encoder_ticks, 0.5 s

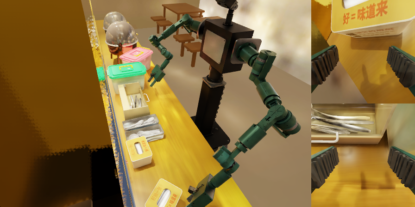R joints -47 60 17 -112 12 94 87, 438 -257 142, 61 -2 -79, -1 -100 1, 71. L joints -4 11 53 -65 -145 14 86, 556 782 118, 58 -1 -82, -64 -62 -45, 73. Camera 802 1058 1012, -23 -74 -63, -95 30 0
1513,2728,2241,778,2183,3115,3035,71,2004,2178,2648,1305,398,2209,3031,73

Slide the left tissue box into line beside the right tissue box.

1513,2728,2241,778,2183,3115,3035,72,2268,2304,2449,1468,222,2218,3152,72
